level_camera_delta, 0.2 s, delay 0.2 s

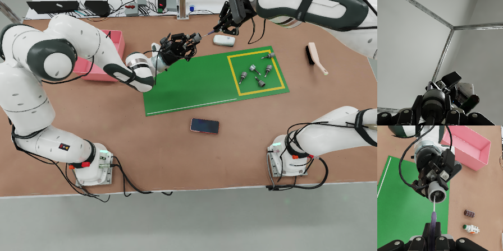R 125 601 621, -62 78 13, -27 -37 89, 10. L 36 654 619, 83 -52 22, -56 -76 33, 32. Camera 1018, 1 95 31, 100 -1 0

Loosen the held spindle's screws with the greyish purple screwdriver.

R517494494500501502490 L505495492500505501468
